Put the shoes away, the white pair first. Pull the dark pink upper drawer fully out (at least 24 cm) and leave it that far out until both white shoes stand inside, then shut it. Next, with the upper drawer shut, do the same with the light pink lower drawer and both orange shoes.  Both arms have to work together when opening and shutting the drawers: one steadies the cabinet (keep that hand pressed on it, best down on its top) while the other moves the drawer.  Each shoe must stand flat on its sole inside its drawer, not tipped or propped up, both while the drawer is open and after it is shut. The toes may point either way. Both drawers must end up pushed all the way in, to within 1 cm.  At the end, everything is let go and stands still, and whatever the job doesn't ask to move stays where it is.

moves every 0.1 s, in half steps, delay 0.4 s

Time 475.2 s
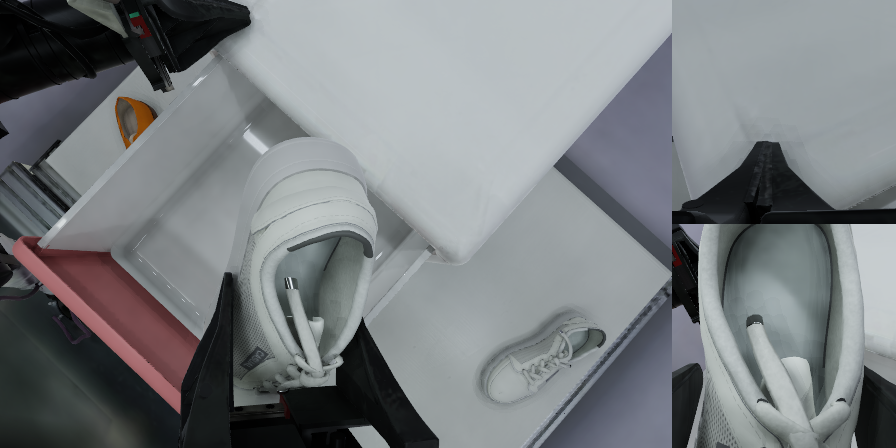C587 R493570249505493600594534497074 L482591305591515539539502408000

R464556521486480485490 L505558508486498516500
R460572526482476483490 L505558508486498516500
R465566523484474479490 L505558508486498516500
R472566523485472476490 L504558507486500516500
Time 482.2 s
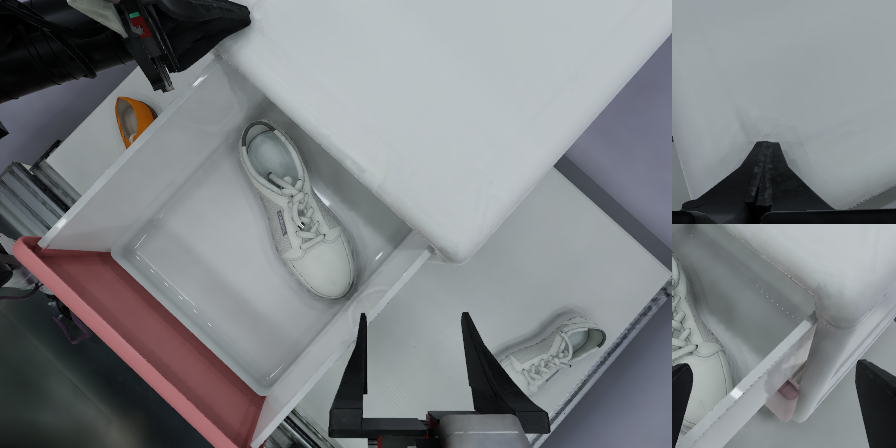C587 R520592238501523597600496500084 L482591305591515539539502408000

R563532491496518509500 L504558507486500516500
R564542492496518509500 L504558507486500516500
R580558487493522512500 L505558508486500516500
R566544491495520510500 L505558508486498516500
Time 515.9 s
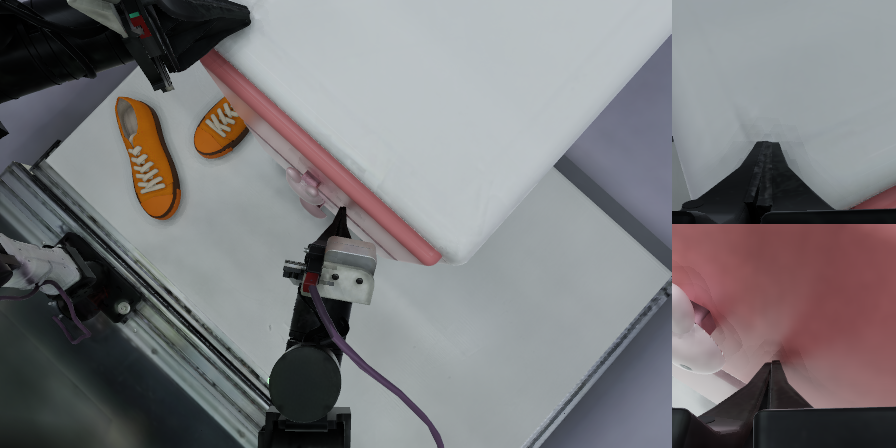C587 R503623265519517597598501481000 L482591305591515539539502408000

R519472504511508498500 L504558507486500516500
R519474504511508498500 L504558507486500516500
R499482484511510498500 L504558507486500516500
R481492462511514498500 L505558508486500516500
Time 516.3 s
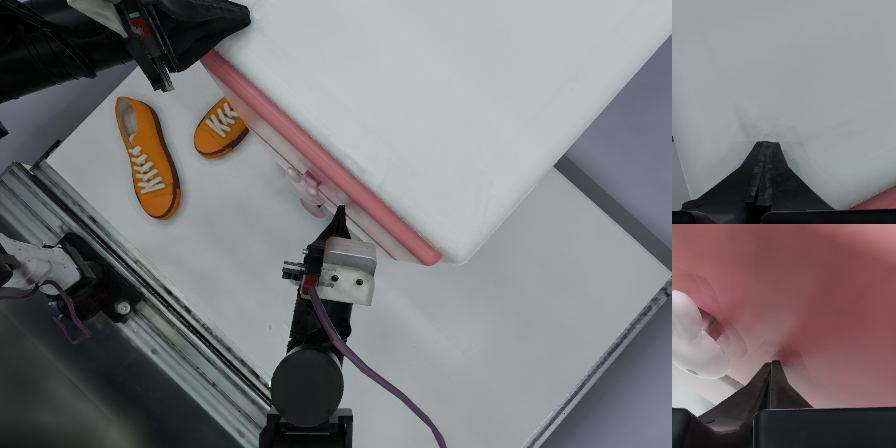C587 R503622265517516597598501483000 L482591305591515539539502408000

R474498452511516498500 L505558508486500516500
R464524444504518500514 L505558508486498516500
R455548448499518503509 L505558508486498516500
R453578452493520504508 L505558508486498516500
R466574465492516505500 L504558507486500516500
R473578477492518505526 L504558507486500516500
R476576485494520509526 L504558507486500516500
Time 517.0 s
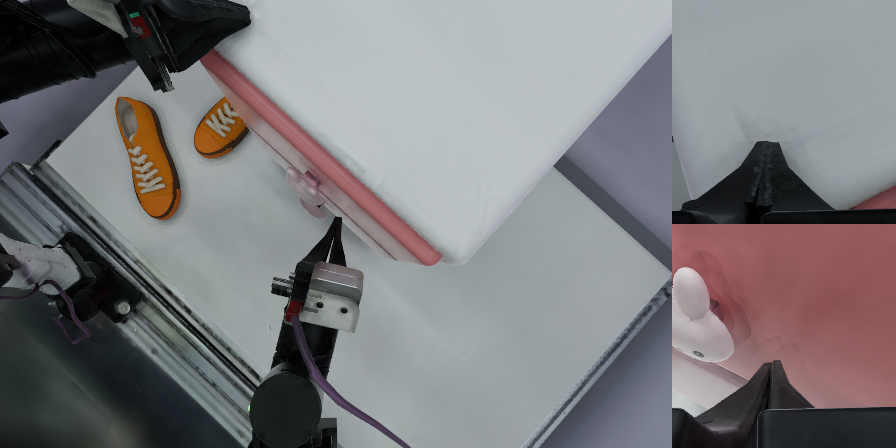C587 R501622261525510596597500475006 L482591305591515539539502408000

R466594488494522509519 L504558507486500516500
R466588491491516508500 L505558508486500516500
R466602495488516508526 L505558508486500516500
R472604497490520506526 L505558508486498516500
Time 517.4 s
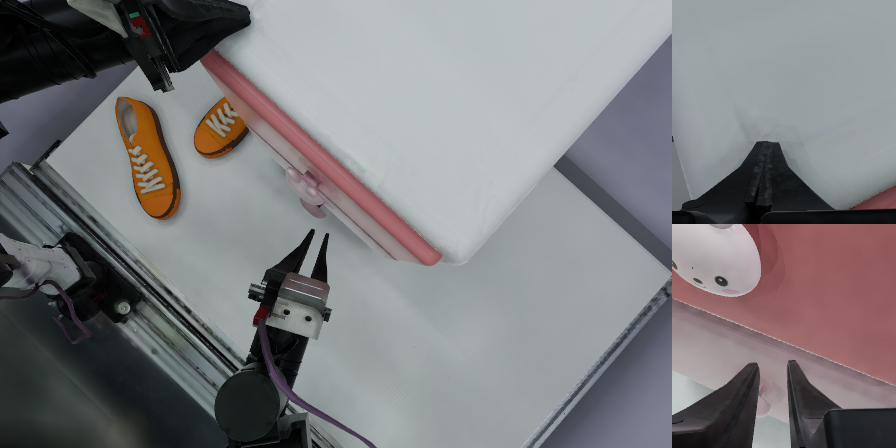C587 R497631258532512594595499468025 L482591305591515539539502408000

R466616495490522506518 L505558508486498516500
R467602493489516505500 L505558508486498516500
R470602491490516506521 L504558507486500516500
R474598488492518505521 L504558507486500516500
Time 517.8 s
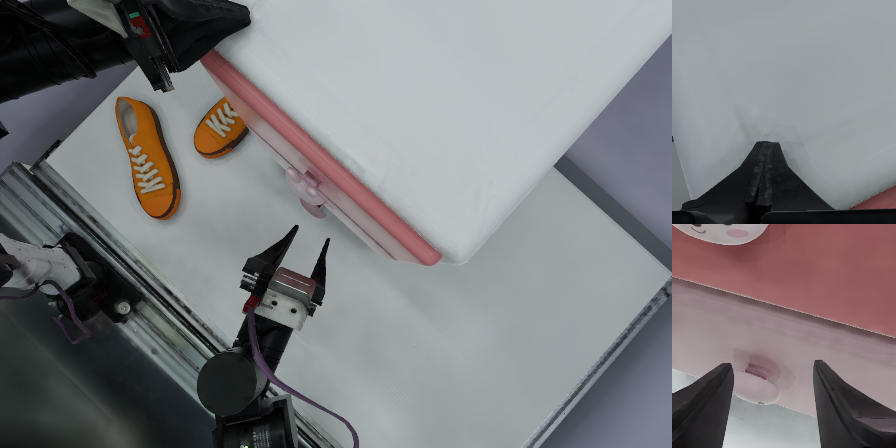C587 R494640259540513591591500460051 L482591305591515539539502408000

R467608490492520505515 L504558507486500516500
R469600489490516504500 L504558507486500516500
R478604495490516504500 L505558508486500516500
R487598501492518503500 L505558508486498516500
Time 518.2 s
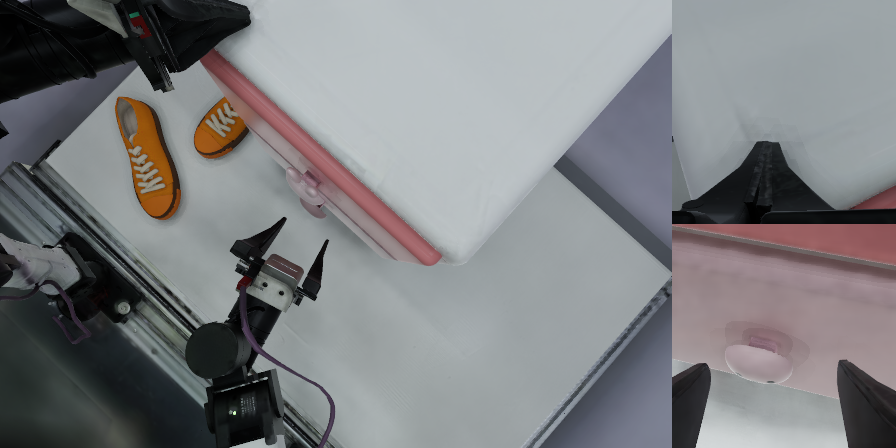C587 R491651260547516587588500452073 L482591305591515539539502408000

R488600508492520503500 L505558508486498516500
R485586502490514504500 L505558508486498516500
R495546508495510503500 L504558507486500516500
R504504514500506504500 L504558507486500516500
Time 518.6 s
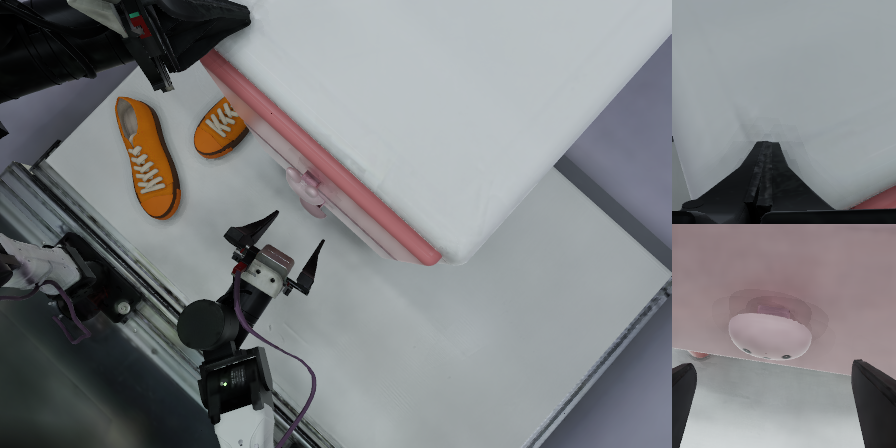C587 R488663262554517582584500445080 L482591305591515539539502408000

R510490520500504504500 L504558507486500516500
R514500517 L505558508486500516500
R514516510492502503500 L505558508486500516500
R506526506488500500500 L505558508486498516500
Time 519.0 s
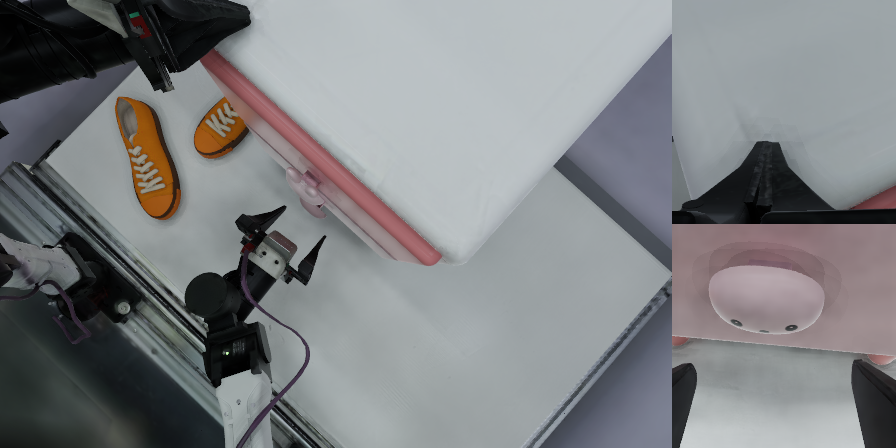C587 R489675265559520578580498440080 L482591305591515539539502408000

R498528504488496500500 L505558508486498516500
R496528505487496501500 L505558508486498516500
R498526504487496501500 L504556507486500516500
R500524504487496501500 L504558507486500516500
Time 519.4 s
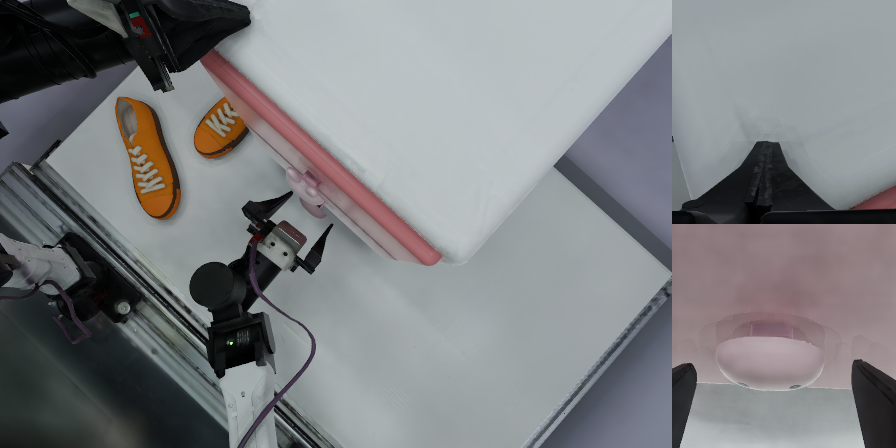C587 R492670270562517577577502437080 L482591305591515539539502408000

R496528498486496500500 L504558507486500516500
R490532492483494499500 L505558508486500516500
R486534490483494499500 L504558507486500516500
R489534490486494500500 L505558508486498516500
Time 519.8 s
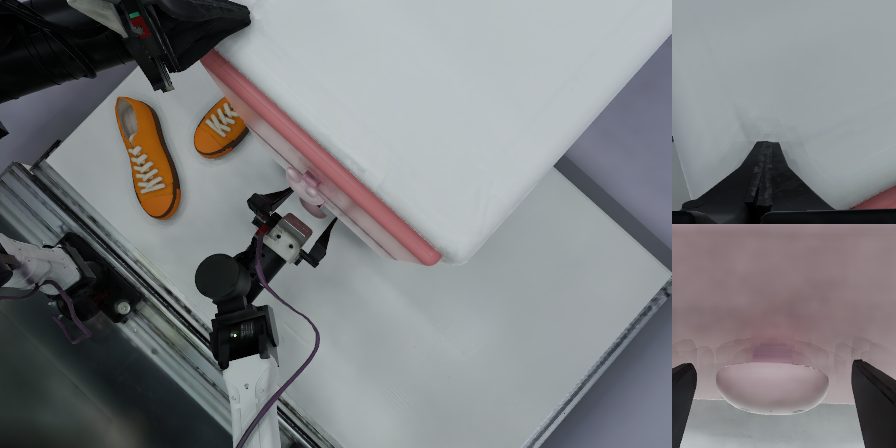C587 R494669272562517576577504436080 L482591305591515539539502408000

R489534490486494500500 L505558508486498516500
R488534489486494500500 L505558508486498516500
R489534490486496500500 L504558507486500516500
R491530489487498499500 L504558507486500516500
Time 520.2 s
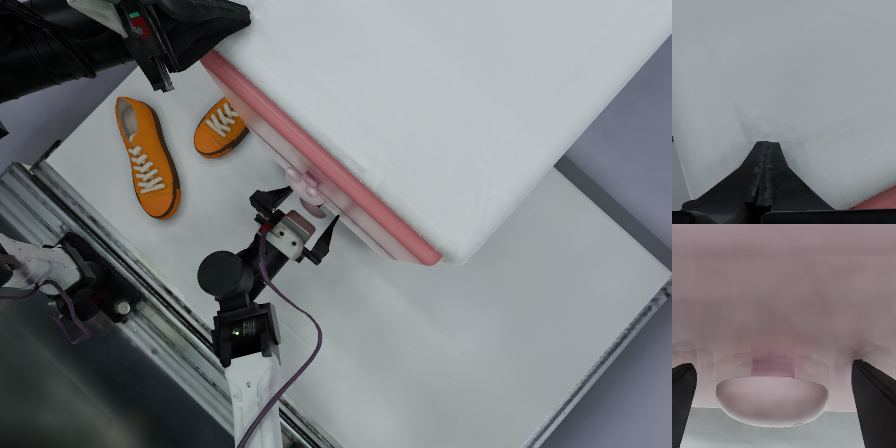C587 R495669273562517576577504436080 L482591305591515539539502408000

R494524490490498499500 L504558507486500516500
R493514493 L504558507486500516500
R496508493 L504558507486500516500
R497504495 L505558508486500516500
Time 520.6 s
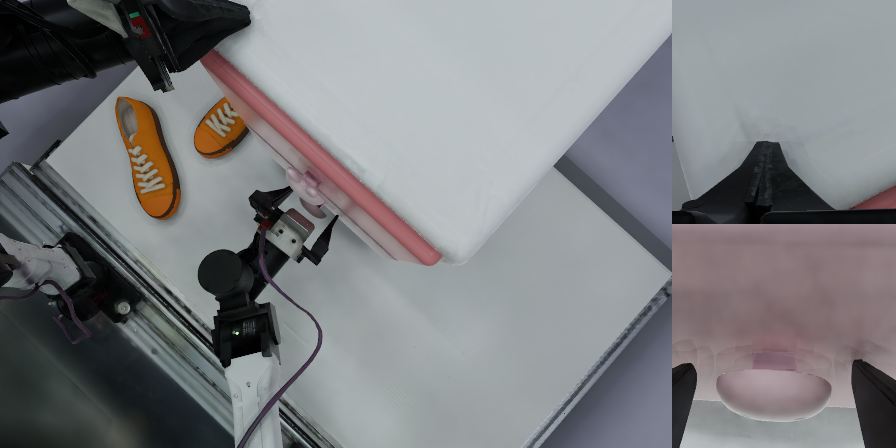C587 R494671273561519577578501437080 L482591305591515539539502408000

R500502496 L505558508486498516500
L505558508486498516500
R499496498 L505558508486498516500
R498494501 L504558507486500516500
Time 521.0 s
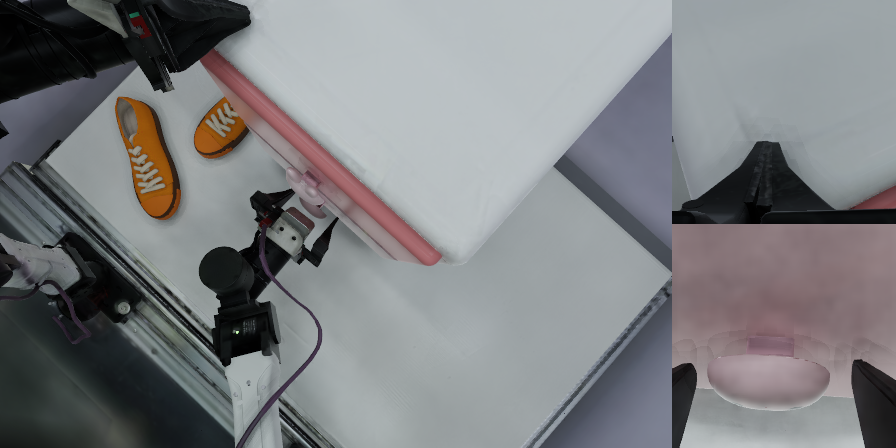C587 R494673272561522576578499438080 L482591305591515539539502408000

R498492501 L504558507486500516500
R498492501 L504558507486500516500
R498492501 L505558508486500516500
R498492501 L505558508486500516500
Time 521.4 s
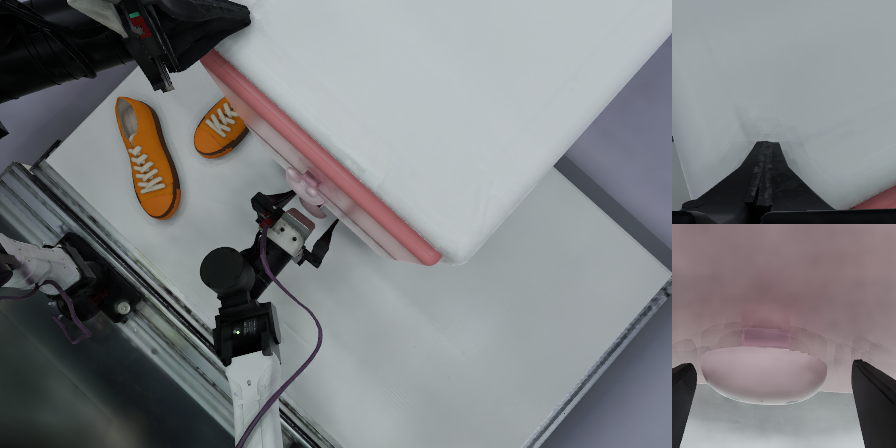C587 R494674272561523576578498438080 L482591305591515539539502408000

R500492500 L505558508486498516500
R500492500 L505558508486498516500
R501492502 L505558508486498516500
R501492502 L504558507486500516500
R501492502 L504558507486500516500
R501492502 L504558507486500516500
R506494506503502501488 L504558507486500516500
R511494510503502501488 L505558508486500516500
R509494511500502500460 L505558508486498516500
R509494511500502500460 L505558508486498516500
R504494510500500500460 L505558508486498516500
R507494507500502500460 L504558507486500516500
R507494507500502500460 L504558507486500516500
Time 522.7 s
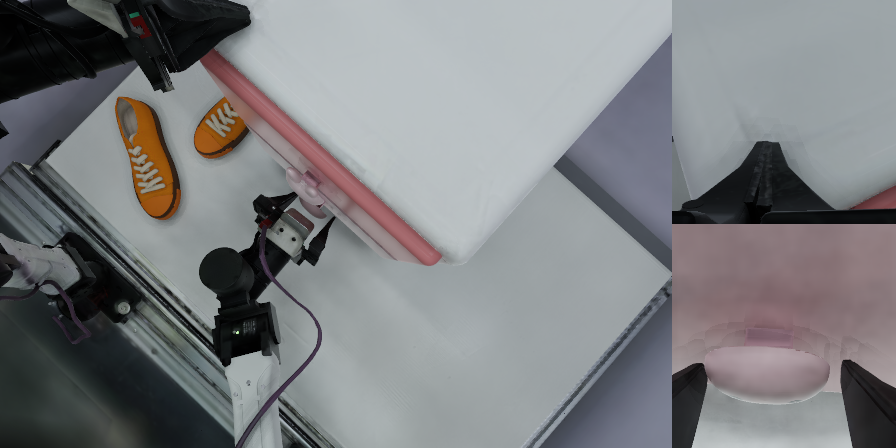C587 R494674272561522576578499438065 L482591305591515539539502408000

R507494507500502500460 L504558507486500516500
R487494487 L505558508486500516500
R467494464502500499490 L505558508486500516500
R451496441 L505558508486498516500
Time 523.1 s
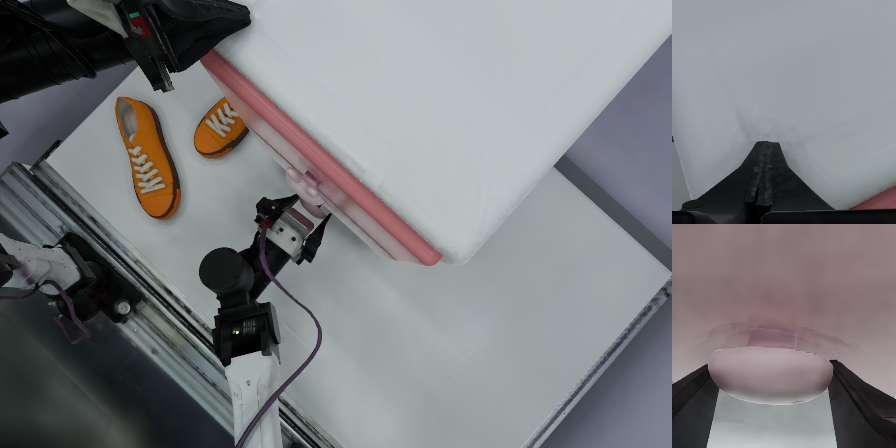C587 R493674272560523577579499438056 L482591305591515539539502408000

R437496419502500496490 L505558508486498516500
R430496412 L505558508486498516500
R449496435 L504558507486500516500
R454496439 L504558507486500516500
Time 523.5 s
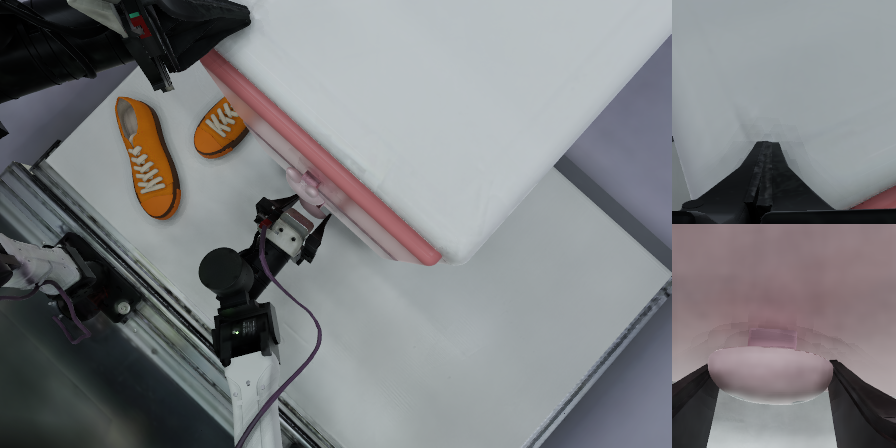C587 R493674271560523577579499438056 L482591305591515539539502408000

R449496435502498499490 L504558507486500516500
R438496421 L505558508486500516500
R448496434 L505558508486500516500
R451496434502498499490 L505558508486498516500
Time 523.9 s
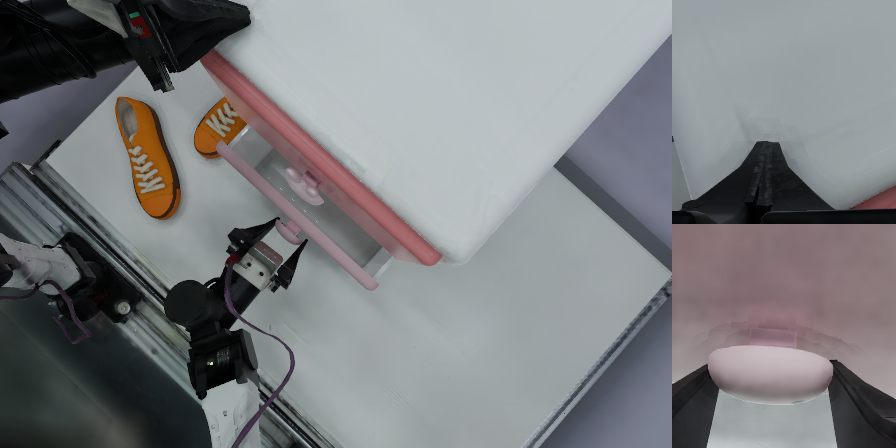C587 R483674261560521577579499438056 L482591305591515539539502408000

R448496434502496499490 L505558508486498516500
R438496421 L505558508486498516500
R451496434 L504558507486500516500
R450496432502496499490 L504558507486500516500
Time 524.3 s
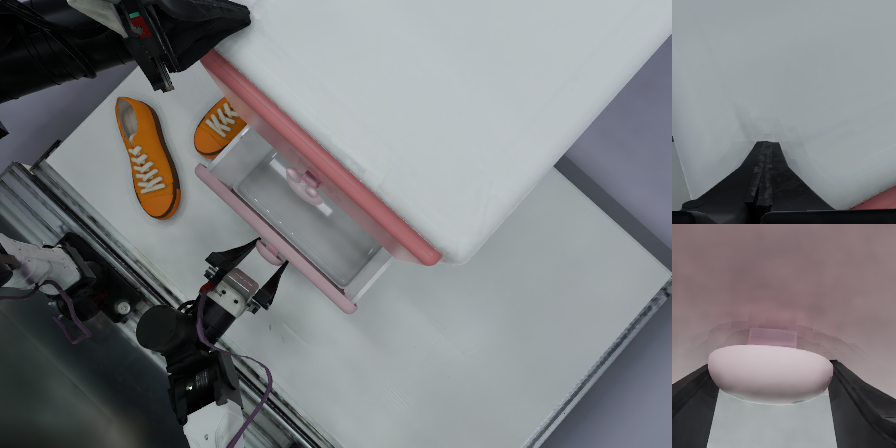C587 R476674252561520577579499438056 L482591305591515539539502408000

R447494432 L504558507486500516500
R442496423502494499490 L504558507486500516500
R451494434 L505558508486500516500
R459494443 L505558508486498516500
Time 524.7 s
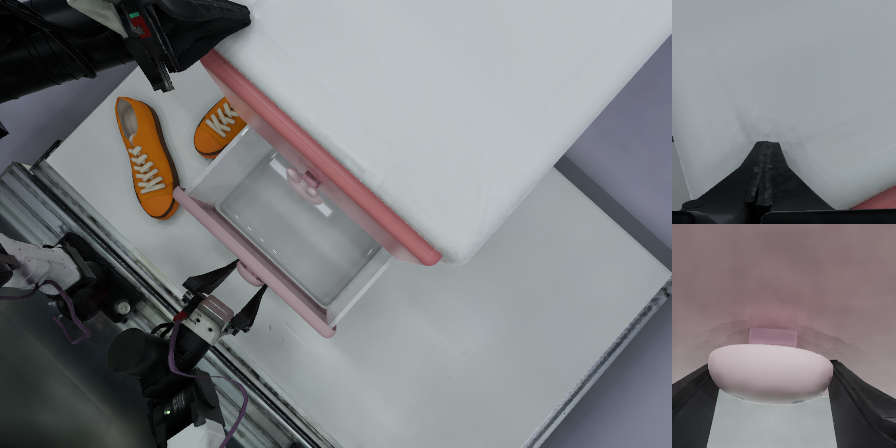C587 R468674244560519577579499439056 L482591305591515539539502408000

R466494451 L505558508486498516500
R470494453500498500490 L505558508486498516500
R472494456 L504558507486500516500
R479494464 L504558507486500516500
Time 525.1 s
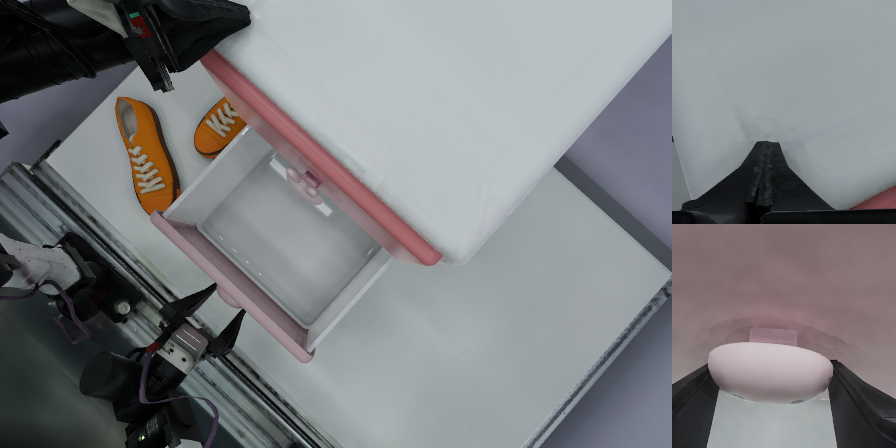C587 R460674235559517579580499440056 L482591305591515539539502408000

R483494470 L504558507486500516500
R487494473504502495490 L505558508486500516500
R488494474504502495490 L505558508486500516500
R489494476506502494490 L505558508486498516500
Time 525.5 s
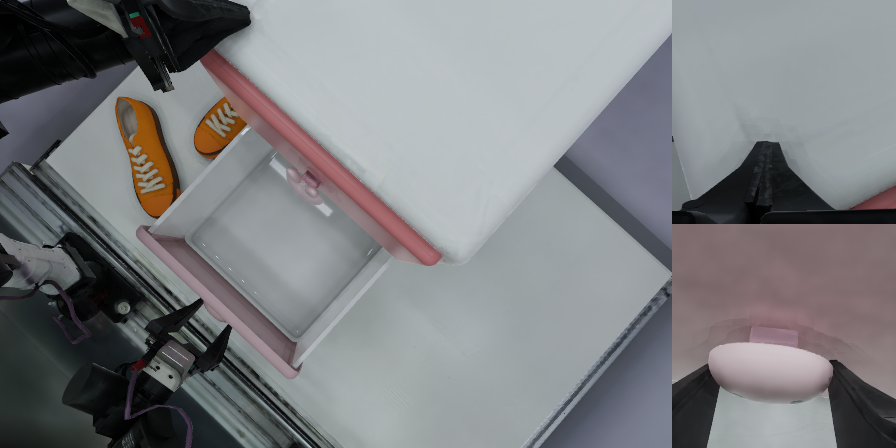C587 R455674230557519580581499442056 L482591305591515539539502408000

R490494478506500494490 L505558508486498516500
R495494482506502494490 L505558508486498516500
R499494487506502494490 L504558507486500516500
R502494489506502494490 L504558507486500516500
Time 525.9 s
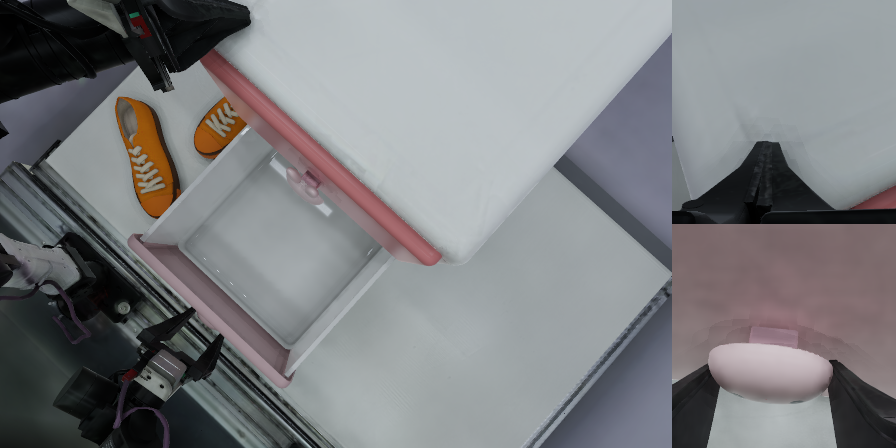C587 R452674227557520580581500442056 L482591305591515539539502408000

R505494492506502494490 L504558507486500516500
R505494492506502494490 L505558508486500516500
R505494492506502494490 L505558508486500516500
R506494494506502494490 L505558508486498516500
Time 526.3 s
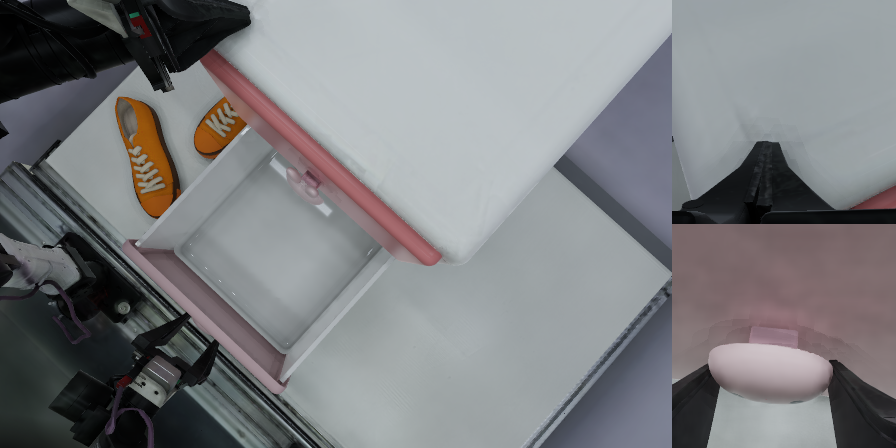C587 R451674225557520580581500442056 L482591305591515539539502408000

R507494496506502494490 L505558508486498516500
R508494497506502494490 L505558508486498516500
R508494497506502494490 L505558508486500516500
R508494497506502494526 L504558507486500516500
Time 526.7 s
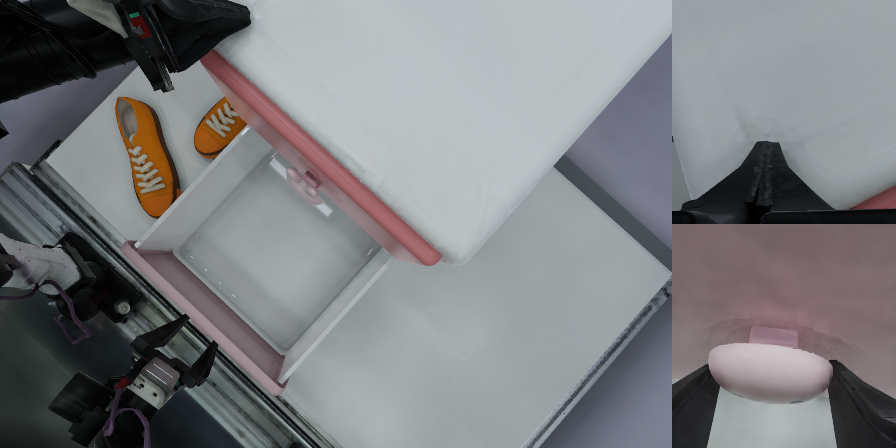C587 R450674225557520580581500442056 L482591305591515539539502408000

R508494497506502494526 L504558507486500516500
R508494497506502494525 L505558508486498516500
R507500496500500493500 L505558508486498516500
R507506496496500493500 L505558508486500516500
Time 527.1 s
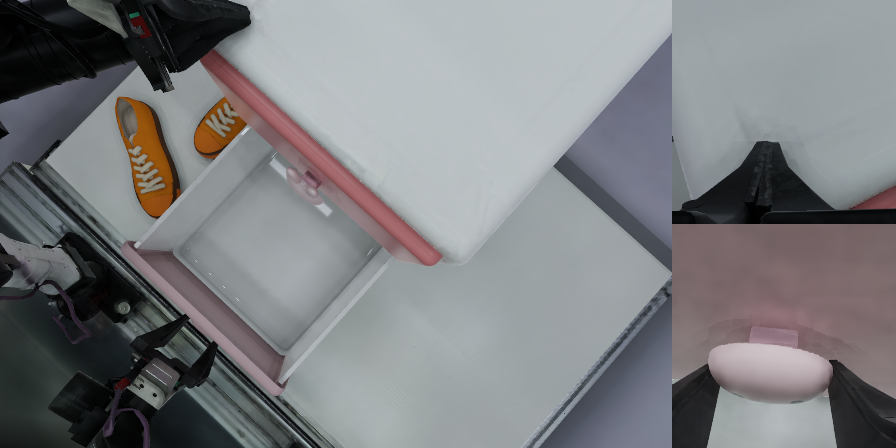C587 R450674225557520580581500442056 L482591305591515539539502408000

R507508496494498494500 L504558507486500516500
R507510496492498495500 L504558507486500516500
R496508486492492495500 L498528508490498506500
R484500479496484500500 L490498506495498496500
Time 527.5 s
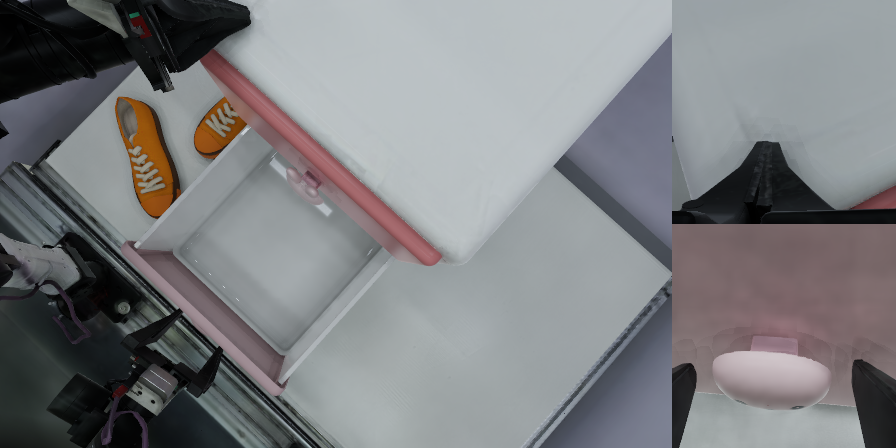C587 R451672225558515580581503441081 L482591305591515539539502408000

R479496478498482504500 L487484506497498492500
R476492473499476506500 L470466498496494486500
R470490476498474508500 L450444496499488479500
R469496470498468508500 L431422492502484473500
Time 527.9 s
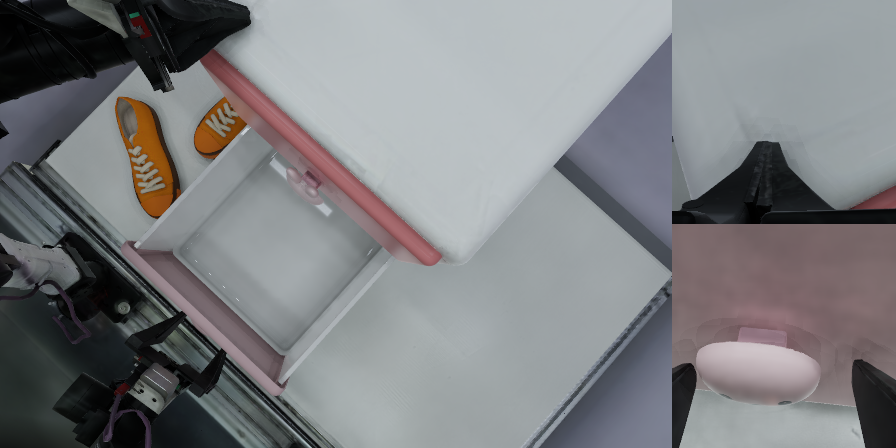C587 R451674224558515580581498442081 L482591305591515539539502408000

R468494483496474509500 L439422489504486476500
R479492485495470510500 L426430488504478476500
R490490488493464512500 L414440488502470477500
R498496482492462510500 L410446489502468477500
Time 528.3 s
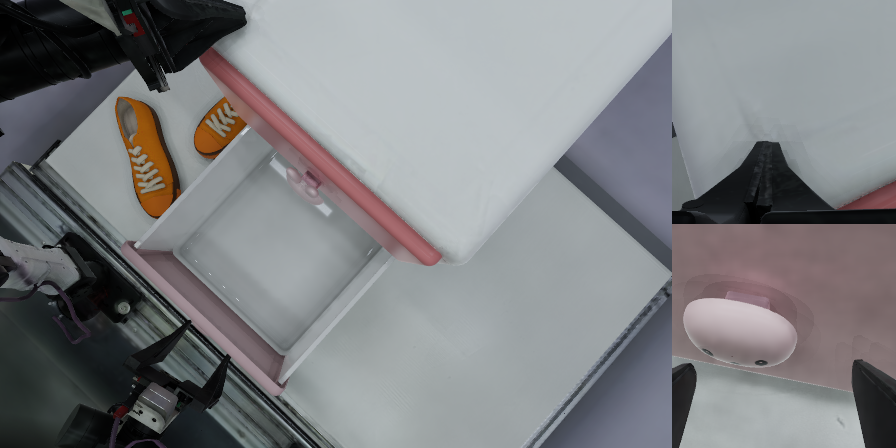C587 R451674218550514586587496450081 L480591305590515540541499409000

R492488488495464510474 L407462493499464479514
R482484497499466510474 L417484503498462482506
R482496502497468507481 L427498511496462486505
R487500501498470504471 L430504514498462485510
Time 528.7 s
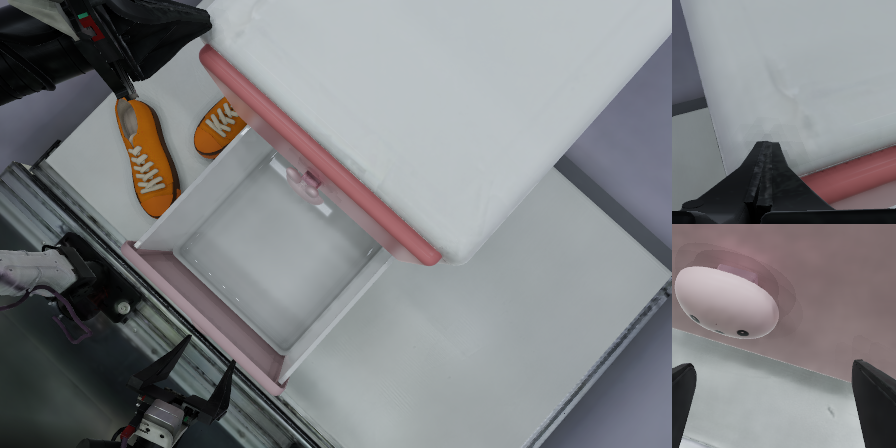C587 R453674213540516590592496460081 L471591304586516548550495413000

R485494502499470506472 L433500514501462483515
R489494502502470506481 L432504513500462481511
R492494503502472506472 L435496513503462479517
R492494503503472505473 L440494514505462478516
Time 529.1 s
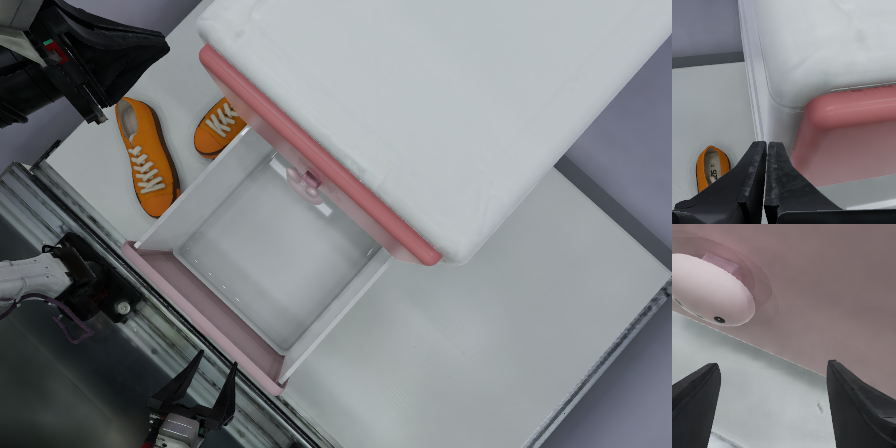C587 R455672210529517594596497471051 L460599303576524560563492423005

R490492504503472505484 L444498517505462478512
R485494507503476505500 L461478518508470476500
R482492509502480506500 L465478520510470475516
R476492511502484506500 L464484521511468476516
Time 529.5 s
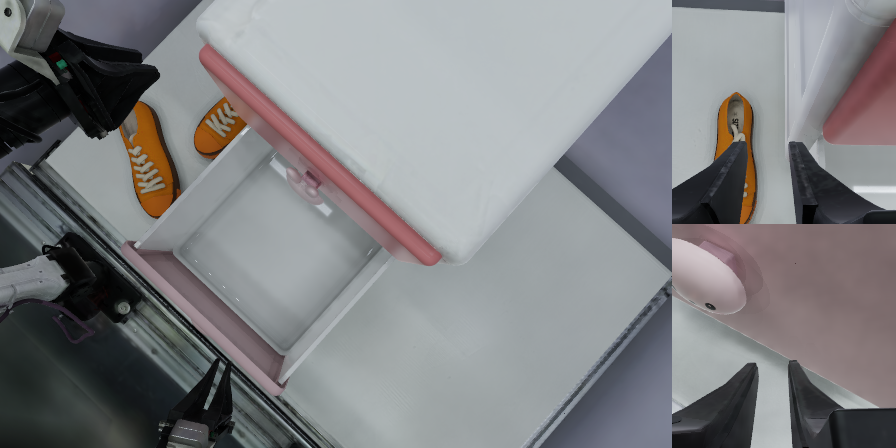C587 R457672209520518596598497480008 L450612303563534569576492435029

R478496510502486506500 L455504519508466479511
R479494508502488506500 L466486517511472476500
R482494509502488506500 L467484519511470476516
R484496508502490506500 L466488522513468475516
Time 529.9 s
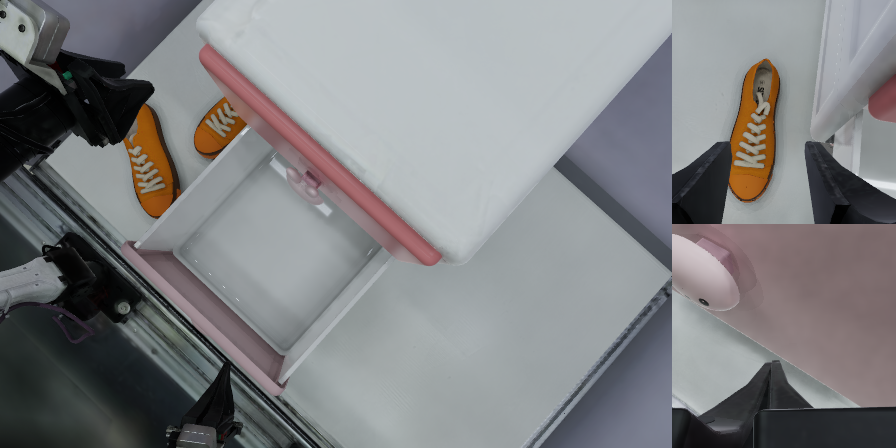C587 R458672208514517598599497486000 L443621304552540576584493446044

R487496506500492504500 L460506523509464477511
R489498502 L468494520511470476500
R496500500 L469492522511470476515
L467496523513468475515
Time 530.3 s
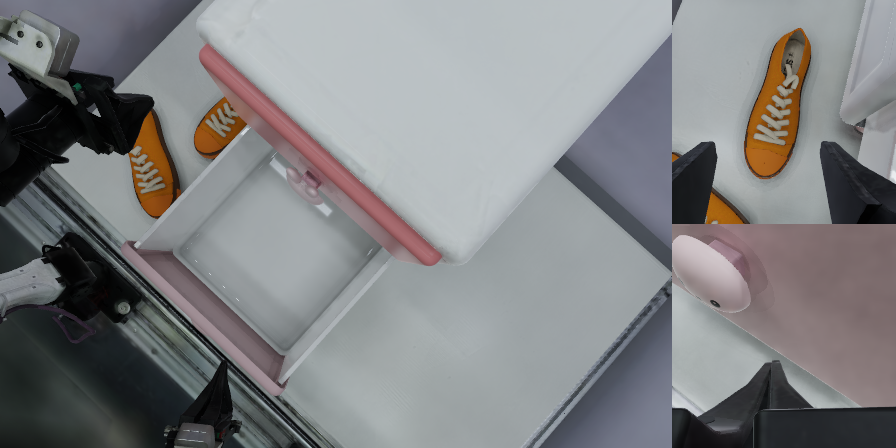C587 R456672209511517598599498489000 L436631304541545579590494457060

L462514522510464479511
L472500523512470478500
L473498524514468477510
L471504526515466479510
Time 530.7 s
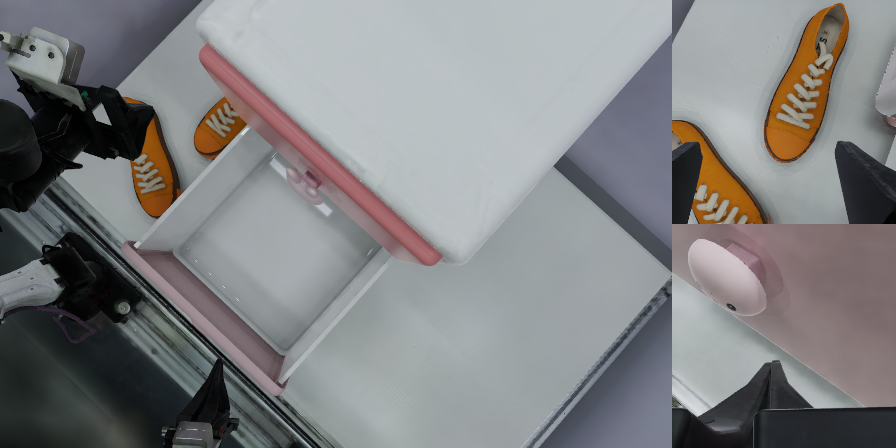C587 R455672209507517598600500493000 L430641304529550582595496468075

L463520524513464480507
L475504523515470479500
L474504526515468479500
L476506525516468480500
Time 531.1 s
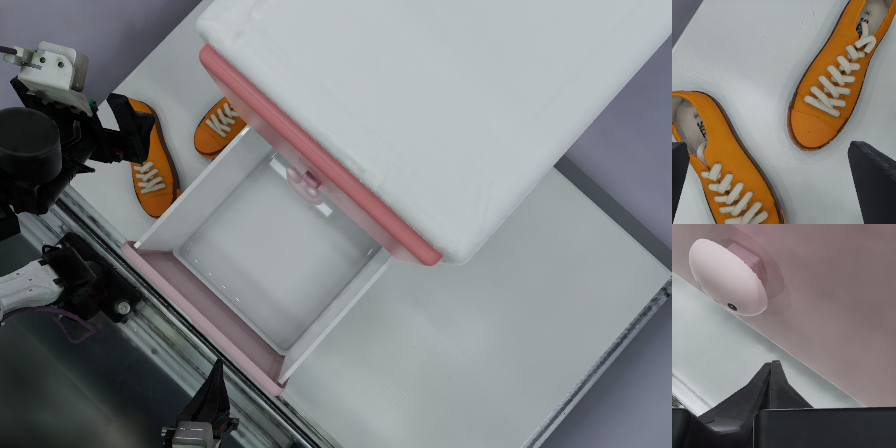C587 R455672209507517598600500493000 L424651304517554583598499480086

L466522524514464481500
L475510523516468480500
L475510523516468480500
L476512525519466481500
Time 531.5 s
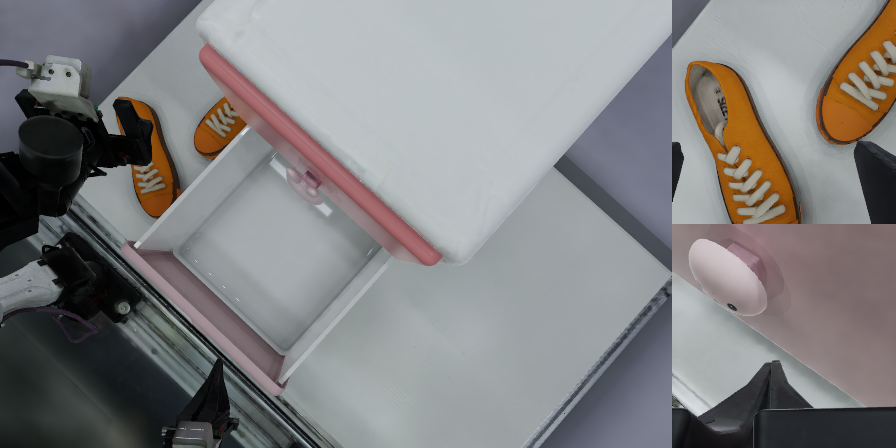C587 R455672209507517598600500493000 L418661304506557582600502492089

L470524524515464483500
L476516525518468484500
L481508526520472483500
L487504527520474483500
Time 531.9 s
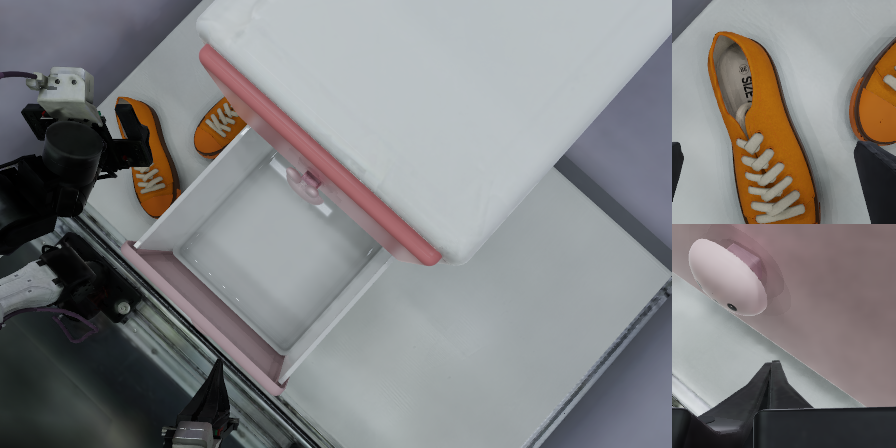C587 R455672209507517598600500493000 L411670303494560580600505504089

L489502528518476484500
L492496529519478485500
L497494528519480485500
L498492527519482485500
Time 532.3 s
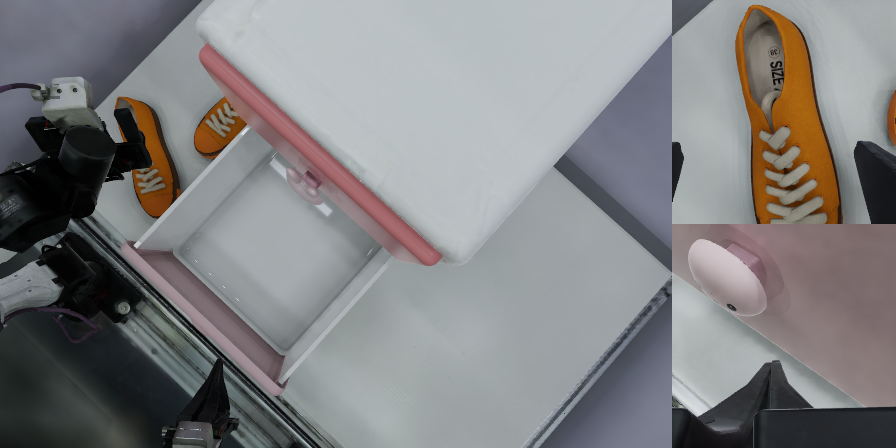C587 R455672209507517598600500493000 L405679302484562577599508515089

L499488529521482484500
L499488529521484484500
L501488528520484487500
L501488528520484487500
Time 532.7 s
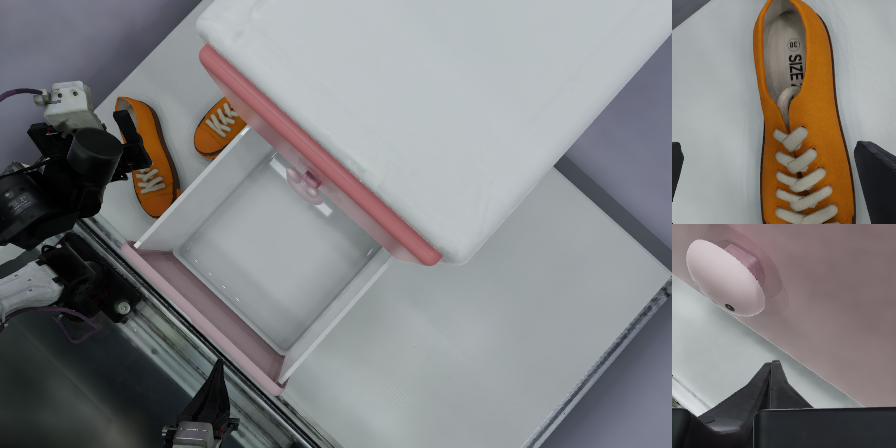C587 R455672209508517598600500492000 L403683301478562575597509521089

L505482530520486487500
L507480529521488484500
L508474531521488484500
L508474531521490484500
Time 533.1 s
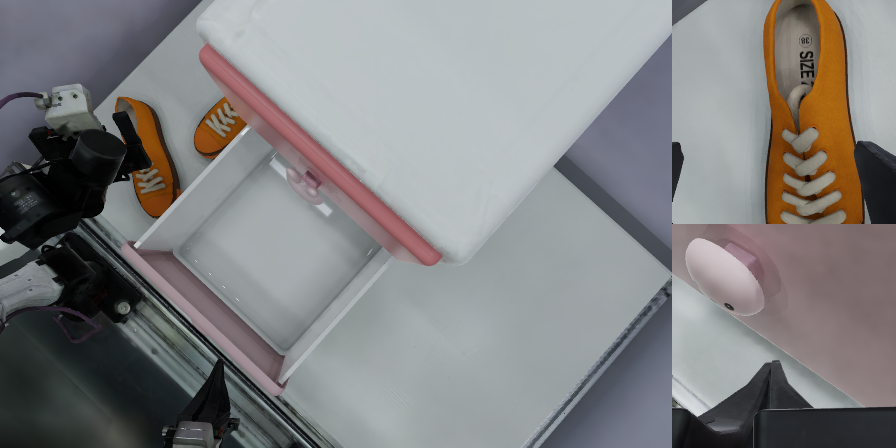C587 R455672209508517598600499492000 L401686301475563574597509524089

L509472530522490486500
L509472530522492486500
L510474527520492487500
L508480521514494489500
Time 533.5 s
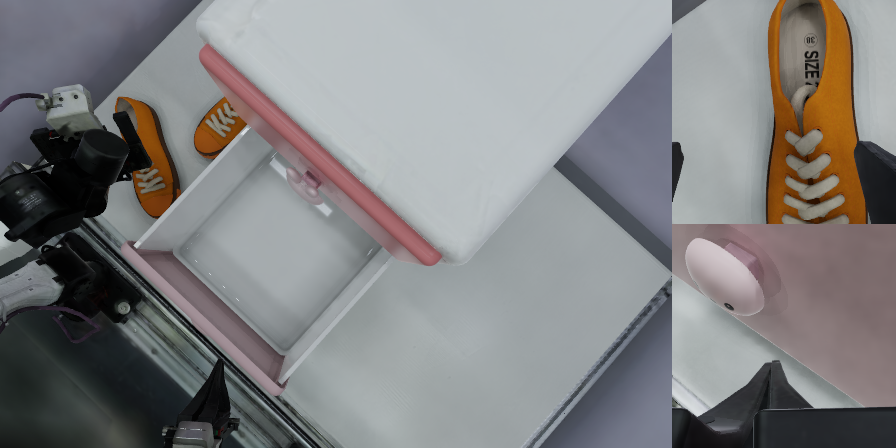C587 R455672209508517598600499492000 L400687301474563573596510526089

L507484515511496491500
L505488508506498494500
L505492504
L503496501
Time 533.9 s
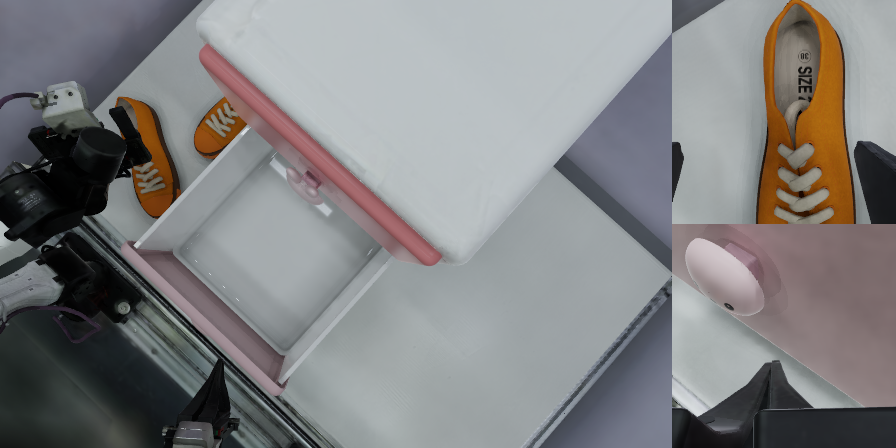C587 R455672209508517598600499492000 L401686303473560576595505529089

hold
hold
L509526506492502498500
L518556513482504495500
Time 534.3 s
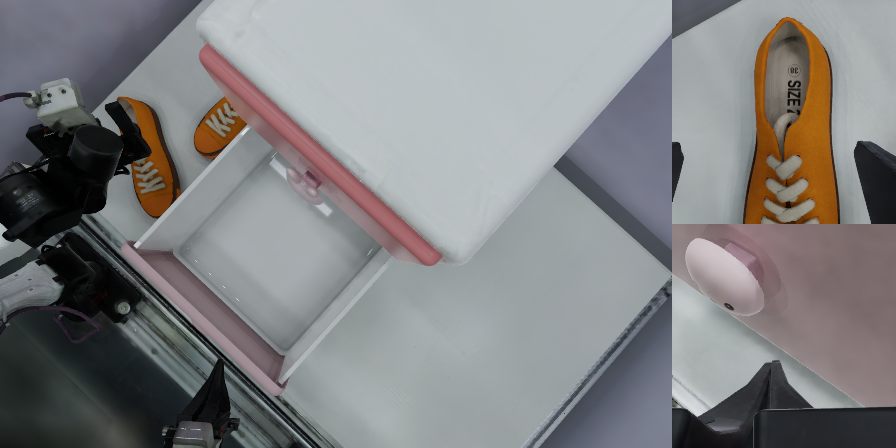C587 R455672209508517598600499492000 L401684305474557578595501531089

L521564515480504494500
L521584508480506494500
L519588500487508494500
L514588496491508494500
L514564496494506494500
L515550502496506493500
